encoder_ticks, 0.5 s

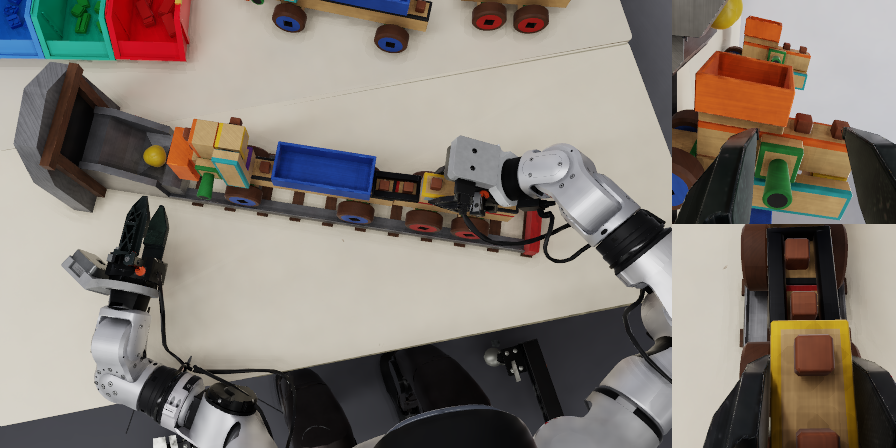R joints -73 -70 67 8 57 24 48, 332 -106 102, 23 67 -70, 95 -33 0, 31. L joints -37 19 67 30 -111 73 35, 364 258 111, 94 -33 -1, 8 20 98, 37. Camera 138 62 822, 23 -4 -97, -17 -98 0
1213,1250,2812,2138,2698,2320,2592,31,1630,2265,2816,2393,784,2884,2450,37

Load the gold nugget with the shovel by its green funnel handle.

1166,1350,2811,2165,2711,2394,2535,0,1601,2251,2882,2397,823,2921,2474,36
